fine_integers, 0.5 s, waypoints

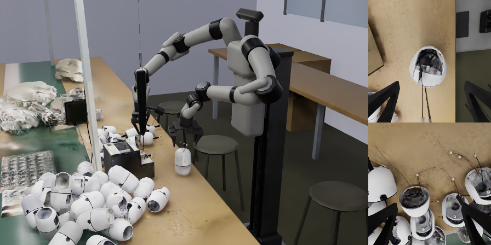R 444 -168 126, -1 2 -100, 43 90 2, 89. L 333 105 144, 1 -15 -99, -99 12 -2, 89. Camera 930 1692 857, -33 -88 -34, -94 35 0
44385,-16822,12608,-6962,-30463,-308,8873,33261,10455,14389,20204,-22770,1739,8899

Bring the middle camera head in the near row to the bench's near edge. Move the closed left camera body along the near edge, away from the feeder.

46763,-20339,11788,-3472,-32107,2376,8991,33037,8974,14015,20065,-25586,-1241,8974
